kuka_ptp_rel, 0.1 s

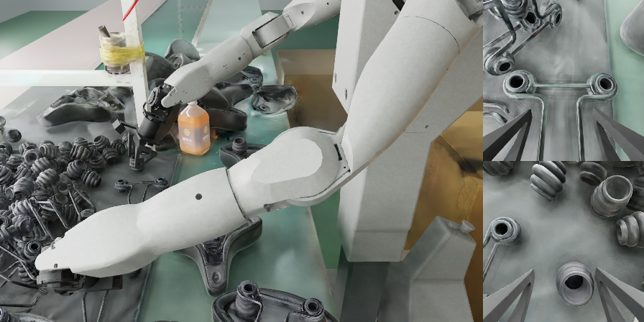R joints -50 -37 75 70 -73 -39 -10, 717 -163 48, 46 22 -86, 43 -90 -1, 75. L joints 42 29 -36 -34 -6 -14 79, 678 328 33, -1 -63 -78, -100 -6 6, 76. Camera 376 971 682, 0 -87 -49, -100 0 0

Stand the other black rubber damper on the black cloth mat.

R: PTP_REL {A1 -0.05, A2 -1.39, A3 -1.29, A4 3.64, A5 -1.89, A6 -2.07, A7 -2.63}
R: GRIP(76.6)
L: PTP_REL {A1 -0.80, A2 1.44, A3 0.60, A4 -4.05, A5 0.69, A6 2.59, A7 1.07}
L: GRIP(77.4)
